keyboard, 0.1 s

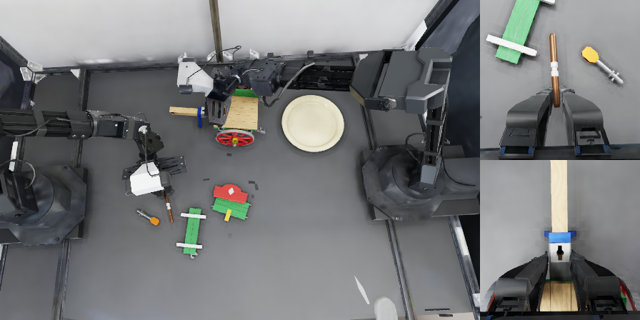R -93 742 379, -45 89 2, 5 0 100, 22. L -196 761 151, 12 83 -54, -97 -1 -24, 7. Camera 810, -1 95 31, 100 1 0

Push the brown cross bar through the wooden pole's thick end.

R> x22 L> w2 q4 x7
